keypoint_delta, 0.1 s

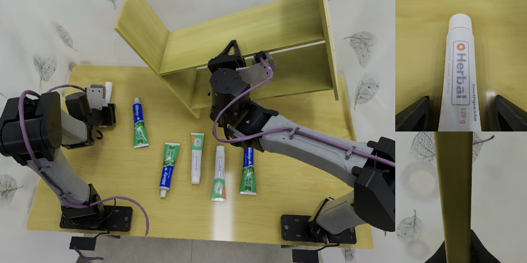R 76 543 463, 17 2 98, 44 89 -10, 8. L -339 880 497, 4 64 77, 100 0 -5, 57. Camera 893, -2 91 41, 100 2 0

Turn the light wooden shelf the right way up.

R505476495505498499510475500 L500500500504500500495500500
